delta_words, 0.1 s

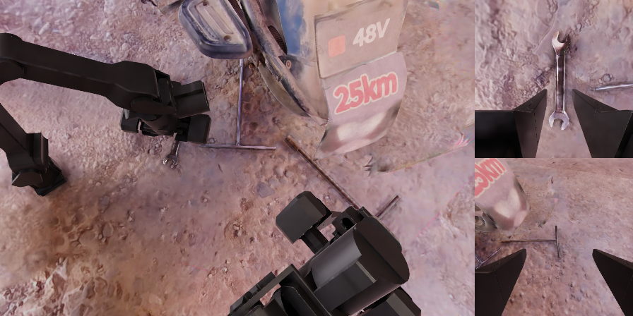R 167 484 83, 59 66 47, 63 -1 -78, 86. L -150 722 380, 3 97 24, 98 1 -17, 31. Camera 912, 0 92 40, 100 0 0

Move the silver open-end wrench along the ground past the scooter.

R right 0 L right 3 down 21 away 6 ccw 1 open 1
